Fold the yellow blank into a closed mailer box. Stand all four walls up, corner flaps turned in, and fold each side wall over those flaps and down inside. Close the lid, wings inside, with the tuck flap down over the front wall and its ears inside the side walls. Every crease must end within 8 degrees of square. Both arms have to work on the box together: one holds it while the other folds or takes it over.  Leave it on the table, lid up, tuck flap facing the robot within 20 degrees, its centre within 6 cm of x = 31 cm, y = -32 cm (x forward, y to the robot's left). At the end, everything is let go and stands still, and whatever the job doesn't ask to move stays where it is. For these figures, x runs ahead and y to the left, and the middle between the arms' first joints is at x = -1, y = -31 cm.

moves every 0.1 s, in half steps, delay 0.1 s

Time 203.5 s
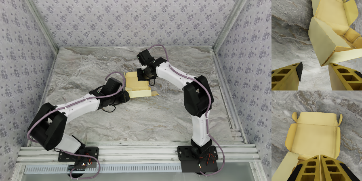C559 R511713400477590538597516520000 L486719368540581542588453508042

R500484503 L531504519484512482500
R501492502 L528504516485510484500
L526502510489510486500
L523498510491510489500
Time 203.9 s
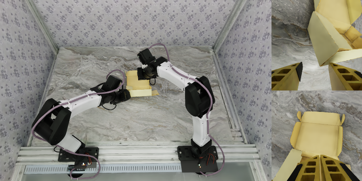C559 R511711400476589539597517520000 L487720369543582537586450510043

L520496509494508489500
L519496511494508489500
L519496511495508491500
L519496511495508491500
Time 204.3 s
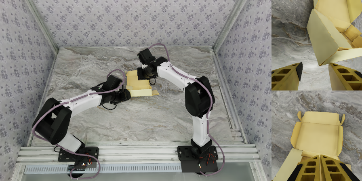C559 R511711400476589539597517520000 L488720370544582536586450510043

L516496508497508492500
L512498503498506494500
L507498499499504496500
L506498501
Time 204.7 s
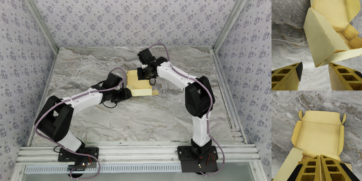C559 R511711400476589539597517520000 L489720370547582534585447509043

L502498503
L502498503
L500498503
L500498503
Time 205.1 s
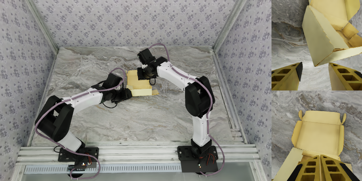C559 R511711400476589539597517520000 L490719370548581533584447508043

L500498503
L500498503
L500498503
L500498503
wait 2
L499480498497510505500
L497462492493520513500
L495446491486522511500
L488448482475522510500
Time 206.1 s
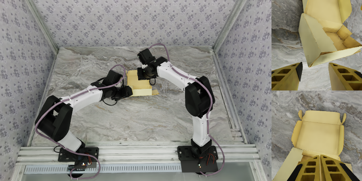C559 R511711400477589539597517520000 L491711374549580533585447502043

L480466485465520510500
L479474493459520510500
L485490510458520508500
L486500518457522506500
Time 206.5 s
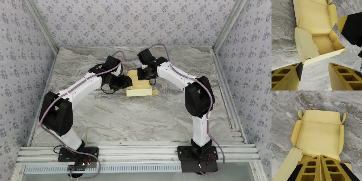C559 R511711400477589539597517520000 L490702381550584523586449501043

L488524520458520505500
L489540519460520504500
L493556501467516503500
L498562491474512503500
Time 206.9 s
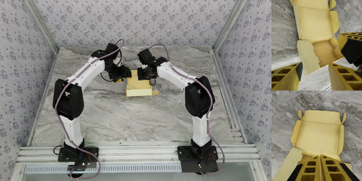C559 R511711400477589539597517520000 L489704391549586512587450501043

L499558470478510502500
L501550463483506501500
L501546453484504500500
L501550446487504500500
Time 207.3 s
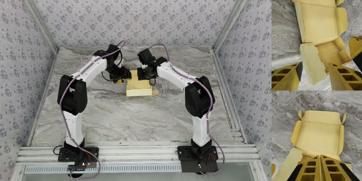C559 R511711400476589539597517520000 L489711392548587506587451501043

L503534446489504499500
L507510451495502497500
L510492454502500496500
L510486449506498495500
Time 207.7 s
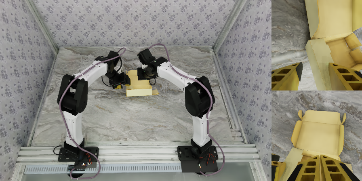C559 R511711400476589539597517520000 L487719387547588502588453503043

L512486447509496495500
L510492451510494497500
L508498458512492498500
L505504461511490501500
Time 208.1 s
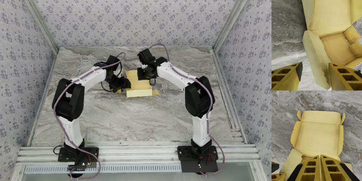C559 R511711400476589539597517520000 L488719381549587507587450502043

L503506465514488502500
L501506466515488503500
L501506469515488503500
L500508472515488503500
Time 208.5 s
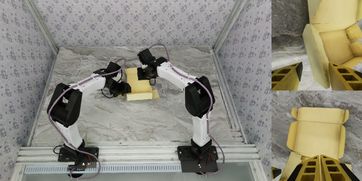C559 R511711400476589539597517520000 L489721376549586514587451502043

L499504480511490501500
L499506486511490501500
L498506491511490501500
L498506488510492503500
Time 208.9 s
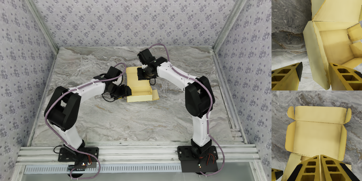C559 R511711400476589539597517520000 L489723375548585519587450502043

L498506488510492503500
L497506490511492501500
L496504488510492503500
L497504490510492503500
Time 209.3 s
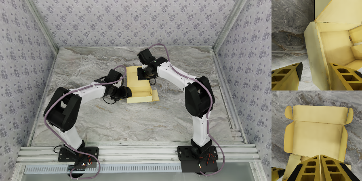C559 R511711400476589539597517520000 L489726374548585524587450502043

L499502493511492501500
L497500490508494501500
L496498488506494501500
L497492490504496502500
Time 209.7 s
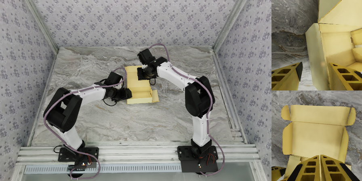C559 R511711400476589539597517520000 L489727375547584527587450502043

L497492487
L496494485
L496494485
L497496487
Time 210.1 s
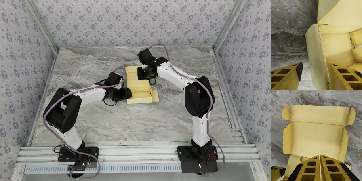C559 R511711400476589539597517520000 L489727374547583529587450502043

L497500492
L496504495
L498506497
L499504496
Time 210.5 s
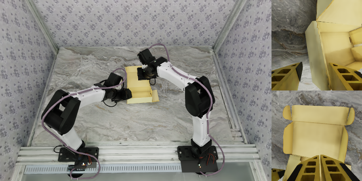C559 R511711400476589539597517520000 L489726374546583530587451502043

L499502496
hold
hold
hold
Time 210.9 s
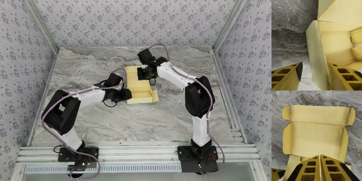C559 R511711400476589539597517520000 L489726373546584530587451503043

R500478500 L504504492503494508500
R500456500 L506508485506490513500
R528448496494500512514 L507508487508490519495
R553442493489500522511 L500506497509490521495
R563454489487500523508 L492504506508490519500
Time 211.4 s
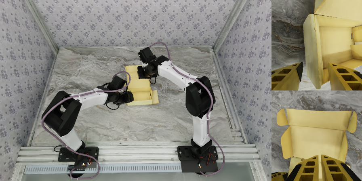C559 R513708401474588539596520519007 L491727370541585532590456503040

R569470471483498526511 L491504507506490521495
R562488453478492527511 L493502508506490523495
R545498451479490525507 L496500508506492521500
R547498450482490529511 L498500514506494521500
